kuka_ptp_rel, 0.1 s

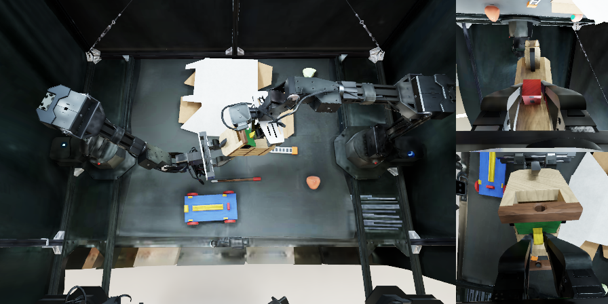R joints -2 -1 -4 7 76 -15, -22 -50 259, -11 32 -94, 97 24 -3, 13. L joints -18 8 49 142 57 19, -39 6 167, 21 -97 -7, 98 21 0, 22. Camera -315 26 1022, 30 0 -95, 0 -100 0

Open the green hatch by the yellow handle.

R: PTP_REL {A1 -0.76, A2 -2.79, A3 4.41, A4 1.99, A5 -5.25, A6 -1.87}
R: GRIP(11.2)
L: PTP_REL {A1 0.36, A2 -0.05, A3 0.17, A4 0.36, A5 -0.04, A6 -0.49}
L: GRIP(0.0)
